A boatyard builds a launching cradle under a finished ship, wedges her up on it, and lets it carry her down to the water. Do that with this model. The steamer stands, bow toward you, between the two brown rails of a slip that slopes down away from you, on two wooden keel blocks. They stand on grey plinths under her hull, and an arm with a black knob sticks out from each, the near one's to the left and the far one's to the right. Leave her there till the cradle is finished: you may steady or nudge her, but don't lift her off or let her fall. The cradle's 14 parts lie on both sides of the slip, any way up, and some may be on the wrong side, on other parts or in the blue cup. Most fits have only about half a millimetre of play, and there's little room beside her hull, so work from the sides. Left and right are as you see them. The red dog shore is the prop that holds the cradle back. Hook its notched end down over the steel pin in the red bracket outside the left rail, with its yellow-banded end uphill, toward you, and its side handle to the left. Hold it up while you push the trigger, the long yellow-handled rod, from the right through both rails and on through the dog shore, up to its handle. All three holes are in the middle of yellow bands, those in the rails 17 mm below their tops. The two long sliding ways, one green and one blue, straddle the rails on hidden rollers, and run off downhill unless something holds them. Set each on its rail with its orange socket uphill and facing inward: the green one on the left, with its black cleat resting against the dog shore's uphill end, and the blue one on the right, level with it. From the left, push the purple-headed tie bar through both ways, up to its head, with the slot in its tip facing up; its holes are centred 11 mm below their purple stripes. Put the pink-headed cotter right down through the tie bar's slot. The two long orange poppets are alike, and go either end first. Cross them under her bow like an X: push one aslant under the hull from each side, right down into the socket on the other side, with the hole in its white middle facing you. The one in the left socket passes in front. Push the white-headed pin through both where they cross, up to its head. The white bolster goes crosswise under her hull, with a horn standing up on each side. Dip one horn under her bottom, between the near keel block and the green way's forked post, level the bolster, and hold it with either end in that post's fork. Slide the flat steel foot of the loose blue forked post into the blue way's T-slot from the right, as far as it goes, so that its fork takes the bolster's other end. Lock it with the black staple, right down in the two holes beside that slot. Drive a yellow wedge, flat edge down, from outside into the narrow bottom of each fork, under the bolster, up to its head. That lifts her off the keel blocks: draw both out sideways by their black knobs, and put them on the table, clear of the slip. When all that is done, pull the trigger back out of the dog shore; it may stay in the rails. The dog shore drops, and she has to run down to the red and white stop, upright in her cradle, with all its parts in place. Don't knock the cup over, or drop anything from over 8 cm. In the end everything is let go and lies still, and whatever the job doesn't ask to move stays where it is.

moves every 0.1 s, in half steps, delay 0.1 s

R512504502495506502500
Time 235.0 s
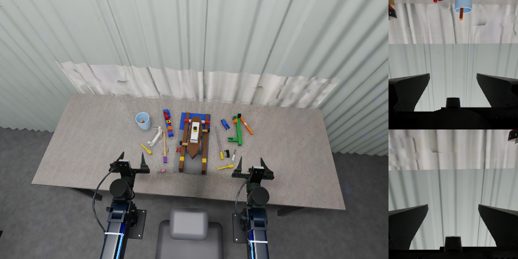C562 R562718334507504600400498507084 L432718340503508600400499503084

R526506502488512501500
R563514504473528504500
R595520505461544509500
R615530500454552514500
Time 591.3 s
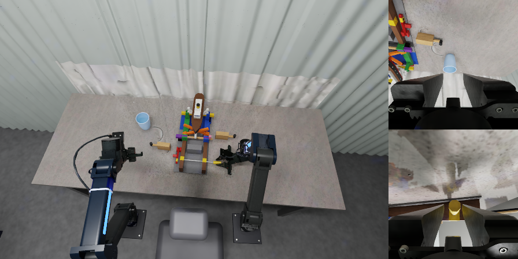C562 R531787351421561502490490401030 L425717341494582557400498492035

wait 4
R504492500
R508484502
R515464501
R526448502
R532440499
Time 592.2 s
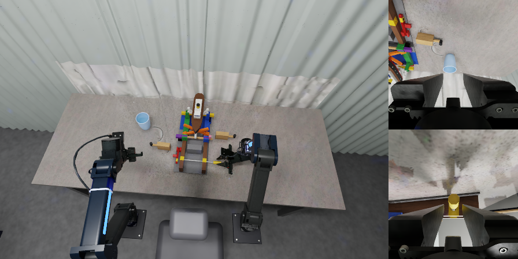C562 R533783352421561501490490401030 L425717341494582557400498492035

R533442493
R531446485
R531450480
R524464481
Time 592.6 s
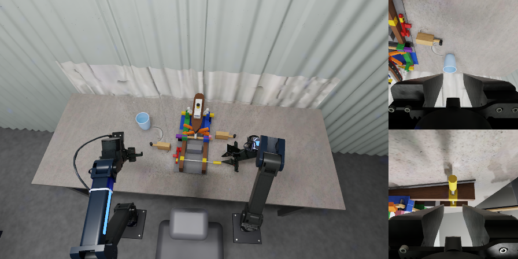C562 R538774351420560502490490401030 L425717341494582557400498492035

R517478484
R509492491
R506498494
R504502497
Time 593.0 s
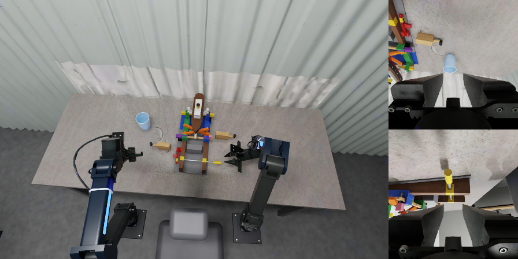C562 R541768349420559502490490401030 L425717341494582557400498492035

R504502497
R504502497
R504502497
hold
hold
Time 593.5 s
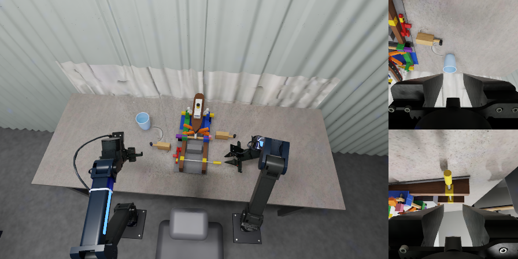C562 R541769349420560501491490401030 L425717341494582557400498492035

hold
hold
hold
hold
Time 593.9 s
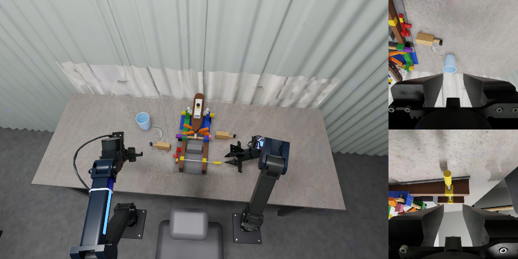C562 R541769349420560501491490401030 L425717341494582557400498492035

hold
hold
hold
hold
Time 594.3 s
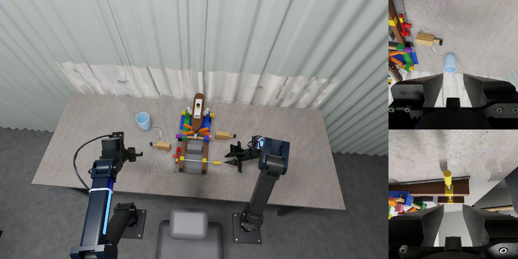C562 R541769349420560501491490401030 L425717341494582557400498492035

hold
hold
hold
hold
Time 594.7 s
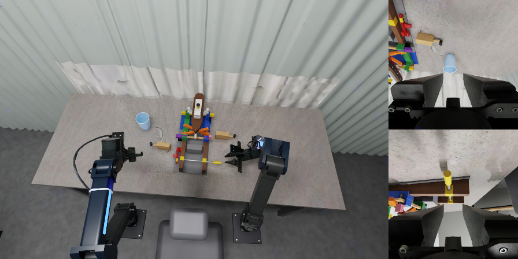C562 R541769349420560501491490401030 L425717341494582557400498492035

done
